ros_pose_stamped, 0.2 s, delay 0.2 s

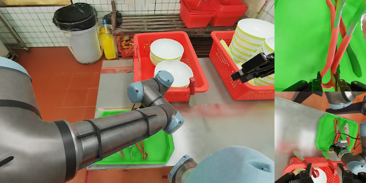R 370 -367 411, 12 47 -87, -20 87 44, 54. L 408 -45 51, -11 32 -94, -24 91 33, 25. Camera 77 -17 745, 60 -2 -80, -3 -100 0
right_pose: {position: {x: 0.3704, y: -0.3673, z: 0.4113}, orientation: {x: -0.082, y: 0.965, z: 0.237, w: 0.082}}
right_gripper: {position: 0.0537}
left_pose: {position: {x: 0.4083, y: -0.0452, z: 0.0509}, orientation: {x: 0.130, y: -0.977, z: -0.166, w: 0.034}}
left_gripper: {position: 0.0247}

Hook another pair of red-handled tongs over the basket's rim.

right_pose: {position: {x: 0.3704, y: -0.3672, z: 0.4114}, orientation: {x: -0.082, y: 0.965, z: 0.236, w: 0.083}}
right_gripper: {position: 0.0543}
left_pose: {position: {x: 0.4133, y: -0.0462, z: 0.1520}, orientation: {x: 0.128, y: -0.978, z: -0.161, w: 0.032}}
left_gripper: {position: 0.0004}
